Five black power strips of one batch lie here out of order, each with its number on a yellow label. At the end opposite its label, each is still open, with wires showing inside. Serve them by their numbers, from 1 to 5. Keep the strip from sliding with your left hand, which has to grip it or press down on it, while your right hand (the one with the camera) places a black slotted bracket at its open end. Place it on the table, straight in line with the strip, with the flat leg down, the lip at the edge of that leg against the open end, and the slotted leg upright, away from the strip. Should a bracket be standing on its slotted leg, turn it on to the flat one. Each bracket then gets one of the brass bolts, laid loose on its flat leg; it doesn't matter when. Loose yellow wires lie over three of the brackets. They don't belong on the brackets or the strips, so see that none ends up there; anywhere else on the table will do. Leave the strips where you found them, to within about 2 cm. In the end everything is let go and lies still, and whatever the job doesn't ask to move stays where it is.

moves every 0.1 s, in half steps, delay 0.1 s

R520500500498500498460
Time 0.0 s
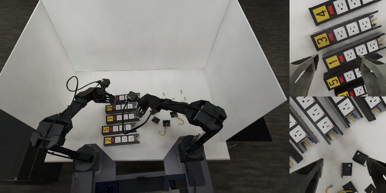C560 R490725356479595523551490586067 L439725367515597518404510526068

R538500500496500498460
R578498501494502495468
R606496502492502495487
R633502500491504493500
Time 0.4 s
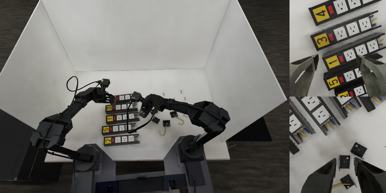C560 R499727355482596520550492586024 L439726367515597518404510526068

R644506501489504493500
R645514497489504493500
R647522496489504491500
R643536495489504491500
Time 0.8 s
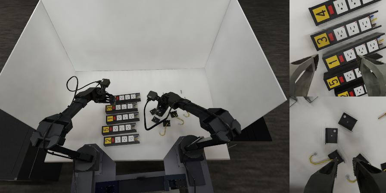C560 R525729355487598513551495586022 L439726367515597518404510526068

R639548495487504491500
R623566495487504491500
R609582494487504491500
R579588495489502491500
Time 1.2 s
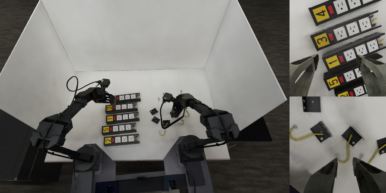C560 R548738355493600506553499585022 L439726367515597518404510526068

R557588495491502493500
R532578497493500493500
R518568496494498495500
R508548497496498496500
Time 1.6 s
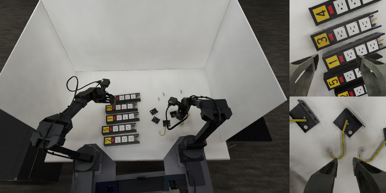C560 R558752354497600501554501584022 L439726367515597518404510526068

R505532494
R501518494
R500508496
R500504496
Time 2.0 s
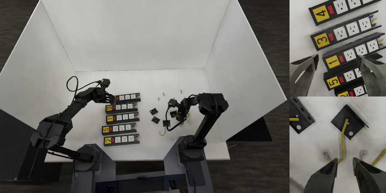C560 R559757354499600500554500584022 L439726367515597518404510526068

R500502496
R501502494
R500502496
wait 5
R498518498498494500500
R498534500498488500500
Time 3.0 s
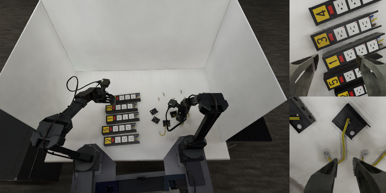C560 R559758354499600499554501584022 L439726367515597518404510526068

R500544502498488500500
R500546504500492500500
R499536506
R499524510
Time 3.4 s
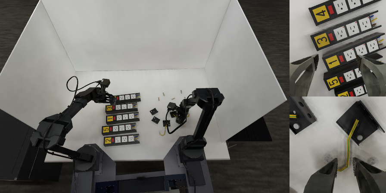C560 R559766352499600497549503587022 L439726367515597518404510526068

R499510512
R499502512
R501498514
R501498514
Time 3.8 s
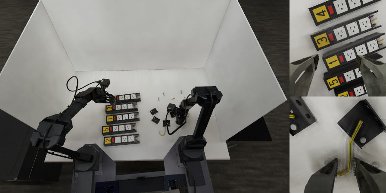C560 R559768352499600497548503587022 L439726367515597518404510526068

R501500512
R499500512
R499498514504500500478
R499500512504500500478
R499498512504500500491
R499498510
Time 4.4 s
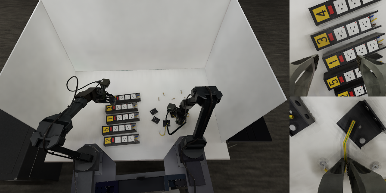C560 R559768352499600497548503588001 L439726367515597518404510526068

R499498510
R501500508
R505480507500504500499
R510462503500508500499
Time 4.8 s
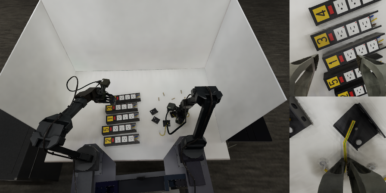C560 R559768353499600499549502587001 L439726367515597518404510526068

R549458517500518500499
R586466528500528500499
R607480532500534500499
R607488532502534500499
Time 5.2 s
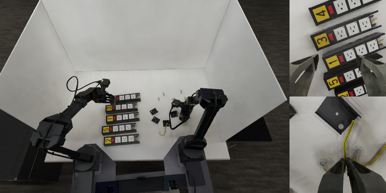C560 R568763357499600498559502581001 L439726367515597518404510526068

R592498529502528500499
R578508521500524500499
R553520515498518500499
R537528511498514500499
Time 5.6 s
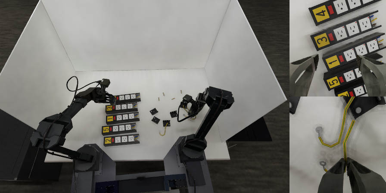C560 R584763362499600499572501569001 L439726367515597518404510526068

R518526506498508500499
R508520503
R502510500
hold
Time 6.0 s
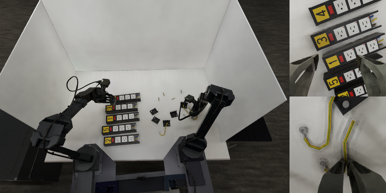C560 R587767363499600498575502566001 L439726367515597518404510526068

R502498498500502500521
R500498498500502500521
R502496498500502500514
hold
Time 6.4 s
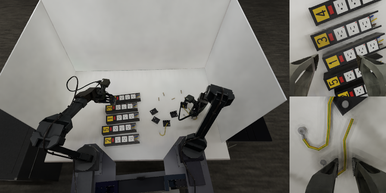C560 R587768363499600499575502566020 L439726367515597518404510526068

hold
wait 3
R498476504502502500500
R494454503502506500500
R462444517500512500500
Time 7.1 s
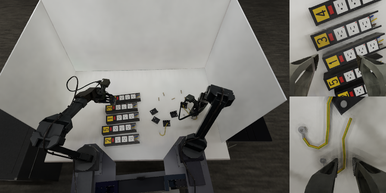C560 R587765363499600499576501565021 L439726367515597518404510526068

R433444526500516500500
R418466535500512500500
R424482537500508500500
R449500527
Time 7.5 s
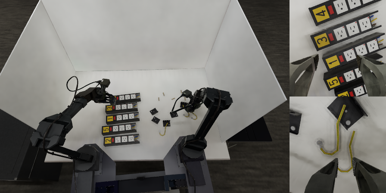C560 R577758367499600499583502556021 L439726367515597518404510526068

R470508519502502500500
R485512509
R491510505
R494508503
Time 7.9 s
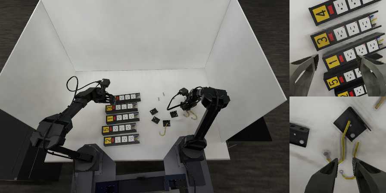C560 R573758369499600500584501554021 L439726367515597518404510526068

R494506501
R494506503
R494506501
R496502502
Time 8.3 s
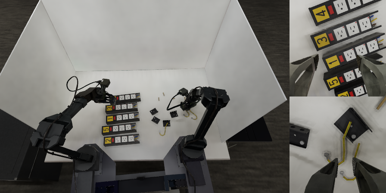C560 R573758369499600499584501554021 L439726367515597518404510526068

R498500502
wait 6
R502516498498496500500
R506534499498492500500
R504544500500492500500
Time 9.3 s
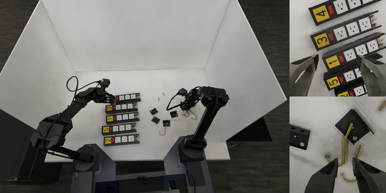C560 R572760370499600499583502556021 L439726367515597518404510526068

R506544501
R506534501
R506524501
R504512500
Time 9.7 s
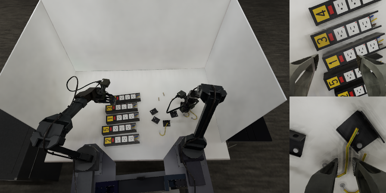C560 R572767370499600498582502558021 L439726367515597518404510526068

R506504501
R506500499
R506500499
R506500501
R504500498
R504500498500500500479
